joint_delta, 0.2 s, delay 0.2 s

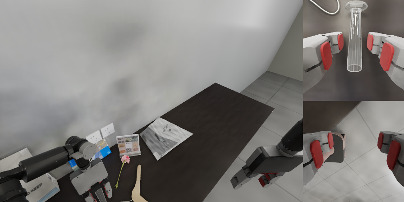R joints -63 67 -124 125 42 -127 -128, 344 -420 268, 3 0 -100, 2 -100 0, 106. L joints -124 -97 138 -36 -36 71 110, 359 268 23, -18 -14 -97, -61 79 0, 63. Torso joints 240. Base. Camera 73 0 936, 79 0 -62, 0 -100 0

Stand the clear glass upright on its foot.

L500500500501500500500497 B500500500
